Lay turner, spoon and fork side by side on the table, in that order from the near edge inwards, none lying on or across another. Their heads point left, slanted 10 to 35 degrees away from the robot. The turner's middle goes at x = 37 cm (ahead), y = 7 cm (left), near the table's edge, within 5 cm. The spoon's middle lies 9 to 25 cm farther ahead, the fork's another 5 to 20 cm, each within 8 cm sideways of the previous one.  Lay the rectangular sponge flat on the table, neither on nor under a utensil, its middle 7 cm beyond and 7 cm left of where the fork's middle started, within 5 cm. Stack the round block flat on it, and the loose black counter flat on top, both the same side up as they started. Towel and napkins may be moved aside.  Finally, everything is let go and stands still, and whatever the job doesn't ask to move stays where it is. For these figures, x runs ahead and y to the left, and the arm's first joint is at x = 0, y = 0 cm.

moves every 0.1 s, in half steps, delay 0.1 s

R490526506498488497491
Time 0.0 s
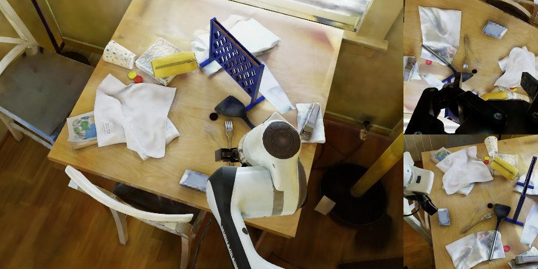C564 R529752350489594532401491493084e550689210

R479552512496476493491
R461596524491456489494
R449628535489440486500
R442652544487430482500
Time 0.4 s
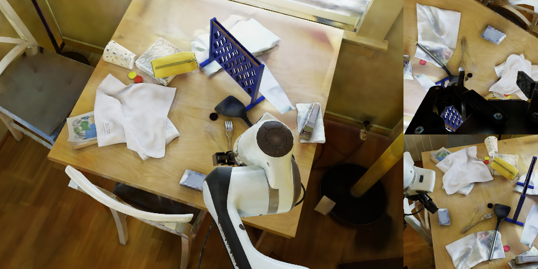C564 R526758350488595529402494481075e551686214

R440664548486426480500
R440668552486424480500
R440668552484424481500
R441666557483422480500
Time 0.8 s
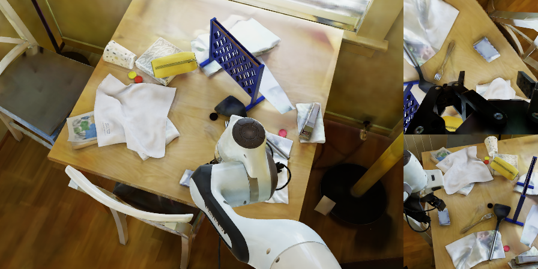C564 R516781354488598518414499448075e552675236

R441662561485422479500
R444654562486428480500
R446646562487432482500
R455628557491440485500
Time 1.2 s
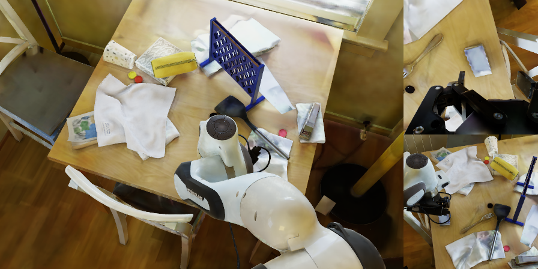C564 R506806359494600505442501418075e543670267

R462610553492448486500
R471584545496460489500
R476562538498468492500
R485534530500478496500
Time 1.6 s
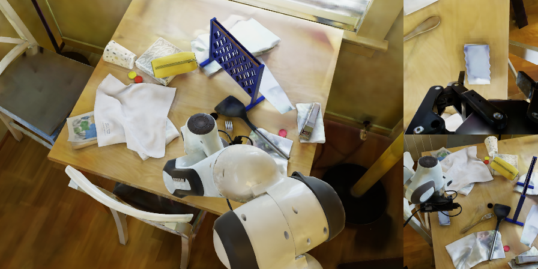C564 R502820363499600500459499409075e535673285

R490514522502486499500
R494502517503492501500
R497496514504494500500
R499496510504496500500
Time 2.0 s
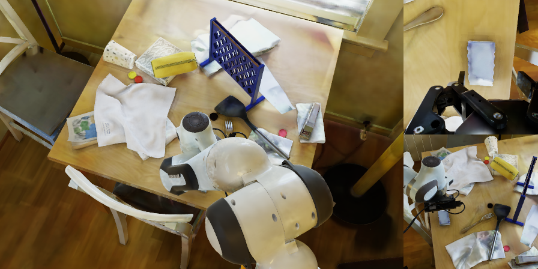C564 R500823366500600498464499407075e532675291

R498496508
R499496505
R500498504
hold
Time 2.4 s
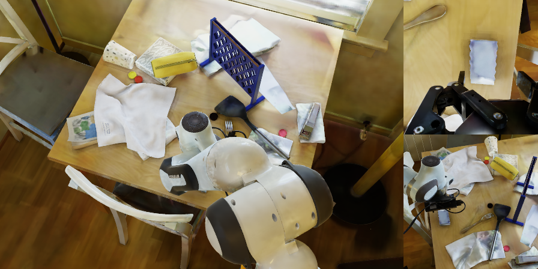C564 R500823367500600500466500406075e532675291

hold
hold
hold
R500522500
R498544501500498500500
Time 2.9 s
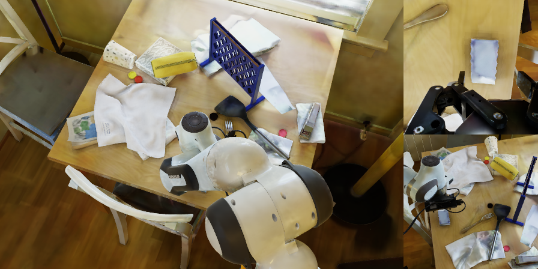C564 R500823367500600501466501406075e531676292

R498566501
R497582499
R498584501
R498580501
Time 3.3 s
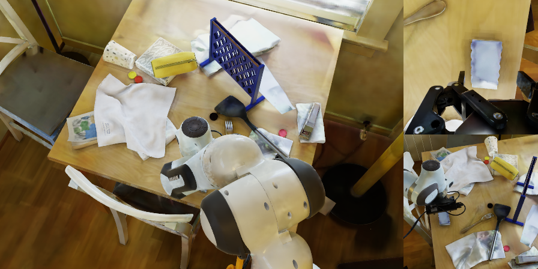C564 R500830367500600501467501406075e529678296

R499566505
R500554507
R498540508
R500530507
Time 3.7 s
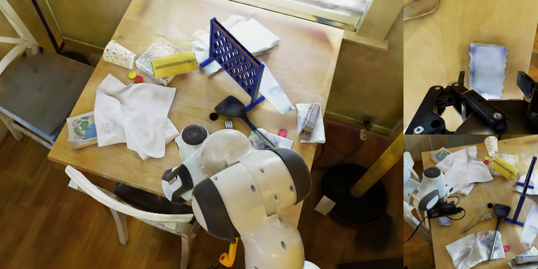C564 R500839366501600501467501406075e526682303

R499518505
R499510505
R500506504
R500504504
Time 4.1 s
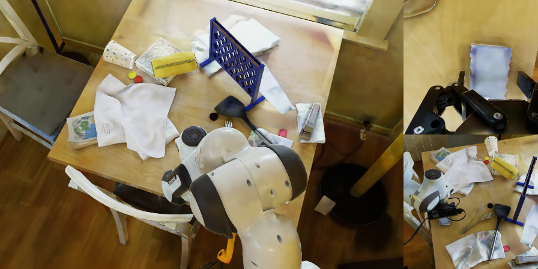C564 R499842367501600501467501406075e525684305

R502504503
R501506502
R501504502
hold
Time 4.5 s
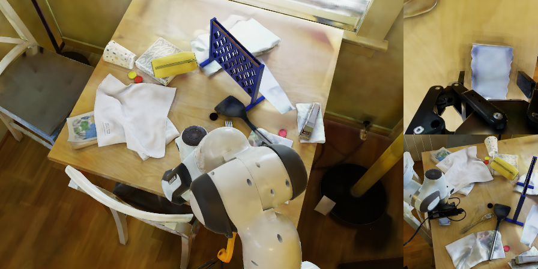C564 R500842367501600501467501406075e525684306

hold
hold
R499500498498500501460
R499500498498500501460
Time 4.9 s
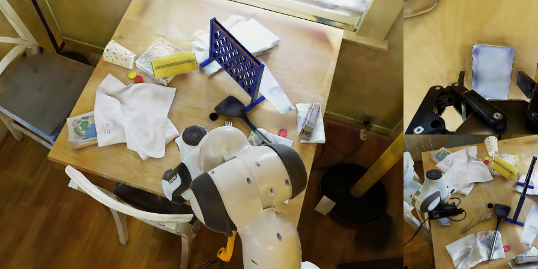C564 R500842367501600500467501406073e525684306

R499500498498500501460
R500500500500500500460
R499500498500500500460
R499500498500500500460
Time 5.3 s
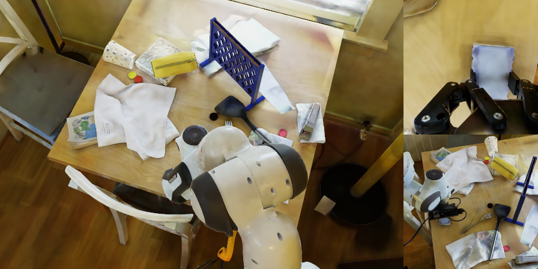C564 R500842367500600500467500405044e525684306

R499500498500500500460
R499500498500500500460
R499500498500500500460
hold
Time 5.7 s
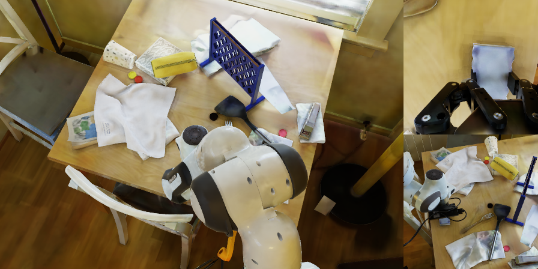C564 R499842367500600500467500405044e526684306

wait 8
R503474501
R503450501
R507434515
R510424524
R516436554
R525452581497498499490
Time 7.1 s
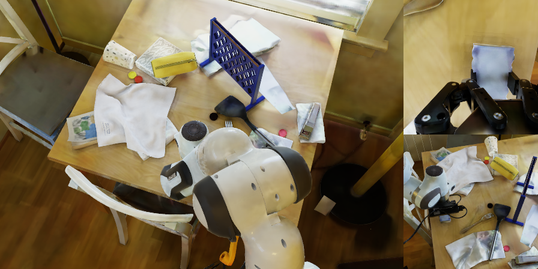C564 R498837370500600501468501405044e527682304

R537472620
R543486649496496498490
R541500666
R538510668
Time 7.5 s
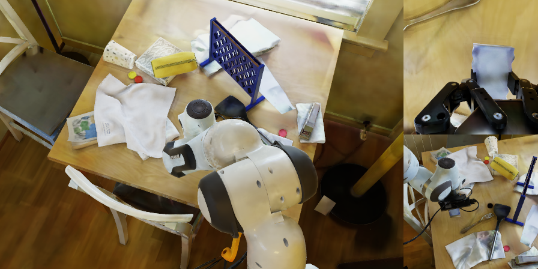C564 R502830385499600502469502405044e529684306

R530516652496496498490
R526516636
R520518607
R516518586
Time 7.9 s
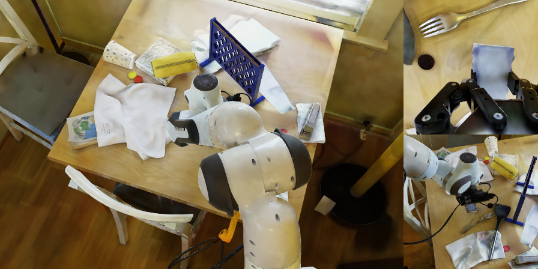C564 R507831406500600502470502405044e529691316

R512528558
R510540536
R509544518
R509542511
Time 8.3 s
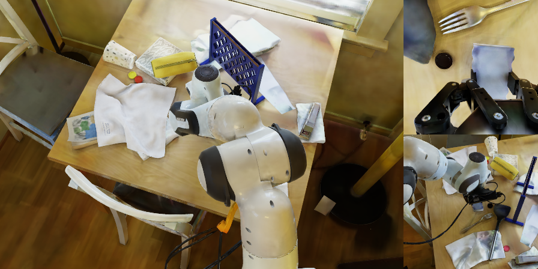C564 R507836414500600502471501404044e529698322

R509534511
R507524512
R507516515
R507512515
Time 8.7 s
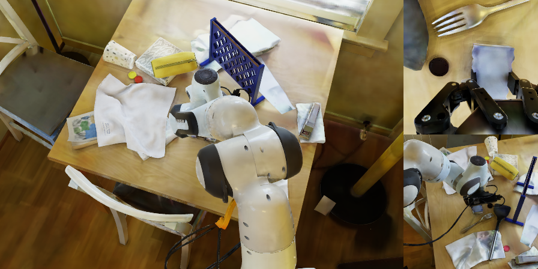C564 R507841414501600499471500404044e528701325

R507508515
R507504515
R507502512
R507500512
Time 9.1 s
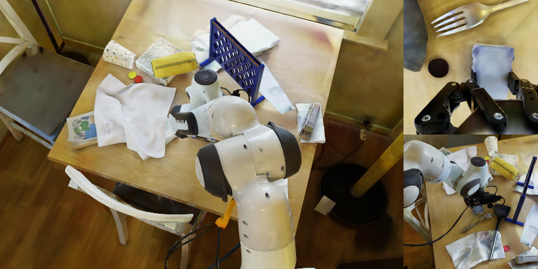C564 R507842414501600500471500404044e528702326

R507500512
R507500512
R506500510
R504500507
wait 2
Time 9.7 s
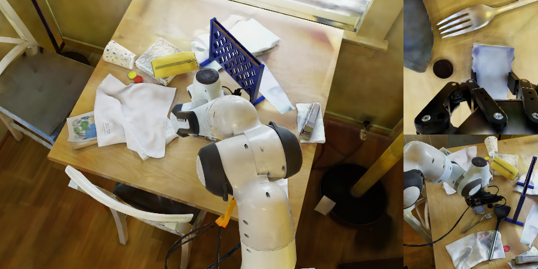C564 R508842415500600500470500404044e528702326

hold
hold
hold
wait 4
R502500499500498500522
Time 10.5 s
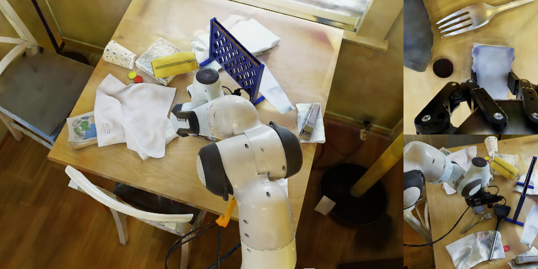C564 R508842415500600500471500404044e529703326

R502500499500498500522
R502500499500498500522
R502500499500500500515
R502500499500500500507
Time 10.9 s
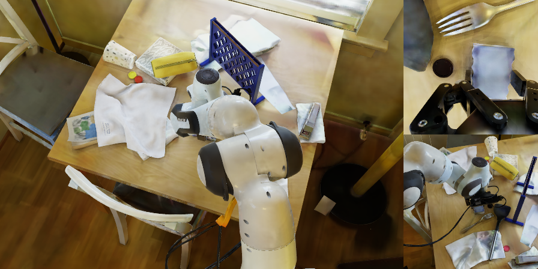C564 R508842415500600500471500404066e529702326

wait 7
R502468499
R502438499
R511416498500510500500
R521400492500518500500
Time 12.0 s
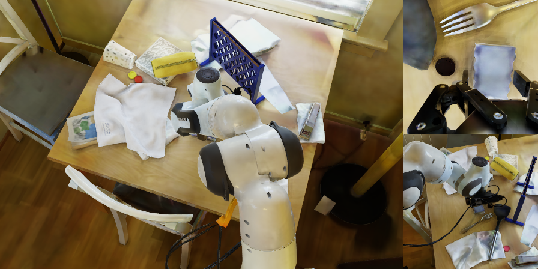C564 R508840417499600501471501404066e529701326

R550414482499528498500
R577436473499534498500
R621466465499542498500
R654486461500548500500
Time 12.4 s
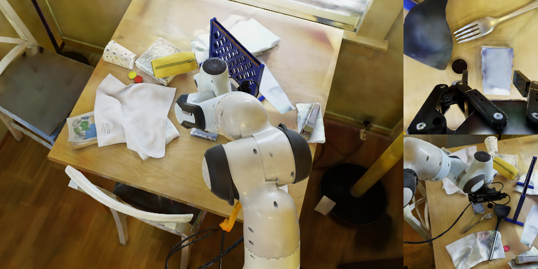C564 R517829418500600504460504408066e533696321

R669496464501552502500
R672498467504554502500
R646494471505550504500
R620492475507544503500
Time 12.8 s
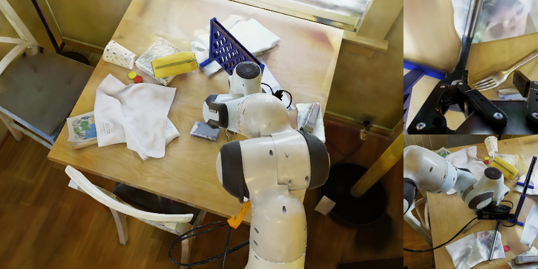C564 R541831415502600504443505418066e539693320

R581488479505536504500
R555486483504528502500
R524486486502520503500
R505484490502514503500
